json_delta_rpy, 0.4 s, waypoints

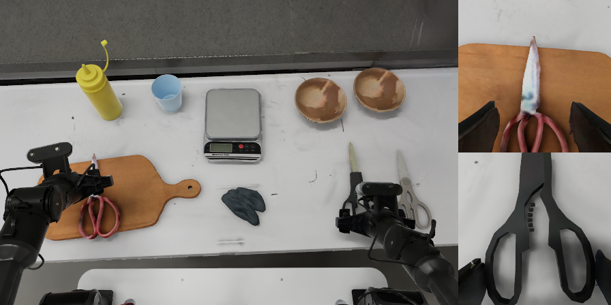R 196 -302 18, 44 0 -90, 0 -100 0, 90. L 248 317 117, 46 9 -88, 18 -98 0, 59. Camera -3 -4 863, 39 1 -92, -1 -100 -1

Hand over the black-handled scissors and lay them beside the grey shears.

{"right": {"position": {"x": -0.8, "y": 0.8, "z": -0.9}, "rotation": {"roll": 0.0, "pitch": 0.3, "yaw": 0.1}, "grip": 1.00}, "left": {"position": {"x": 10.5, "y": 6.2, "z": -40.9}, "rotation": {"roll": 0.7, "pitch": -1.0, "yaw": 0.5}, "grip": 0.61}}
